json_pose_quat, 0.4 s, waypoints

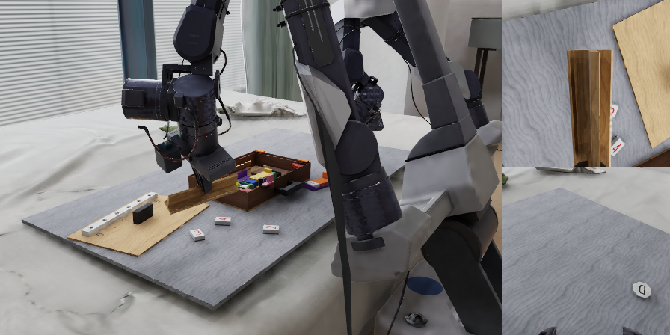R 209 -169 118, 46 -56 -69, -75 -66 4, 42. L 232 368 152, 24 -35 -91, 92 -22 33, 3. Camera -256 941 436, 54 -78 -32, -82 -57 0
{"right": {"position": [0.209, -0.169, 0.118], "rotation": [0.177, 0.840, -0.372, 0.353], "gripper": 0.042}, "left": {"position": [0.232, 0.368, 0.152], "rotation": [0.217, 0.780, 0.587, -0.009], "gripper": 0.003}}

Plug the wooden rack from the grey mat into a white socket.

{"right": {"position": [0.187, -0.242, 0.107], "rotation": [0.221, 0.783, -0.448, 0.371]}, "left": {"position": [0.222, 0.294, 0.171], "rotation": [0.163, 0.775, 0.609, -0.054], "gripper": 0.000}}
